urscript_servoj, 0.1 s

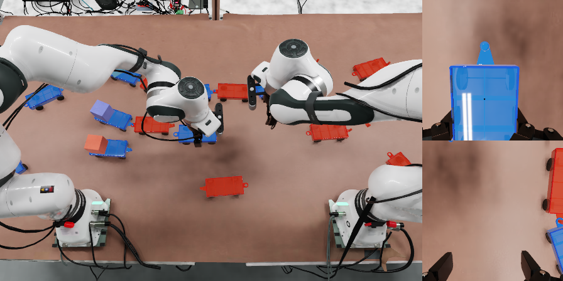R joints -21 -4 67 -138 5 137 -50, 335 -184 175, -1 1 -100, 100 2 -1, 89. L joints 4 31 -64 -130 43 137 0, 272 76 106, 0 -1 -100, -100 -1 0, 72. Camera -93 17 1041, 34 1 -94, 0 -100 -1
servoj([-0.3739, -0.0635, 1.1629, -2.4172, 0.0901, 2.3855, -0.8673]) # right
rq_move(2) # right
servoj([0.0760, 0.5377, -1.1106, -2.2701, 0.7430, 2.3851, -0.0038]) # left
rq_move(49) # left

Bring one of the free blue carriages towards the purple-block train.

rq_move(0) # right
servoj([-0.0442, 0.5996, -0.9954, -2.2465, 0.8244, 2.4235, -0.0854]) # left
rq_move(163) # left
